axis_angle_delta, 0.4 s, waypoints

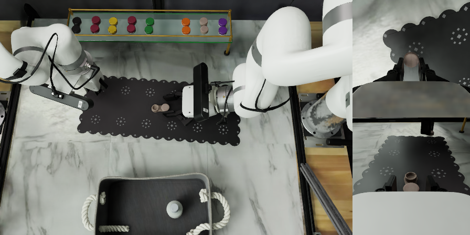R 40 -43 24, 1 94 -34, 100 -1 0, 46. L 94 196 38, -1 1 -100, -38 -93 0, 26. Camera -340 -81 978, 34 1 -94, 1 -100 -1

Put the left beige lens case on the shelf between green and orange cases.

right position: 0.0 0.0 0.0; gripper: 4.6
left position: -4.2 -13.0 0.4; rotation: -0.04 -0.03 -1.00 12.8; gripper: 2.1
